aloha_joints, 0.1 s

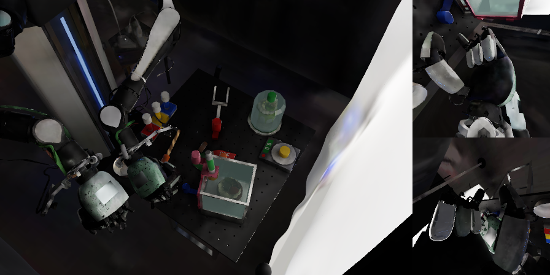R joints -21 -28 38 -71 -39 5, 393 -347 121, 3 21 -98, -99 13 0, 32, tips 40 103 69, 45 44 74, 24 75 5, 38 75 -8, 53 71 -22. L joints 16 -129 93 83 59 19, 451 -169 59, 15 21 -97, 82 -57 0, 32, tips 21 -102 76, 22 -44 77, 16 -73 12, 32 -74 0, 49 -73 -10. Camera 724 -396 902, -28 41 -87, 82 57 0
[0.274, -2.260, 1.615, 1.441, 1.037, 0.335, 0.34, 0.021, -0.102, 0.076, 0.022, -0.044, 0.077, 0.016, -0.073, 0.012, 0.032, -0.074, 0.000, 0.049, -0.073, -0.010, -0.367, -0.483, 0.664, -1.234, -0.686, 0.087, 0.33, 0.040, 0.103, 0.069, 0.045, 0.044, 0.074, 0.024, 0.075, 0.005, 0.038, 0.075, -0.008, 0.053, 0.071, -0.022]

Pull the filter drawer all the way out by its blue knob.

[0.268, -2.242, 1.637, 1.430, 1.006, 0.345, 0.42, 0.021, -0.102, 0.076, 0.022, -0.044, 0.077, 0.016, -0.073, 0.012, 0.032, -0.074, 0.000, 0.049, -0.073, -0.010, -0.367, -0.483, 0.664, -1.234, -0.686, 0.087, 0.39, 0.040, 0.102, 0.069, 0.045, 0.045, 0.074, 0.024, 0.075, 0.005, 0.038, 0.075, -0.008, 0.053, 0.071, -0.022]
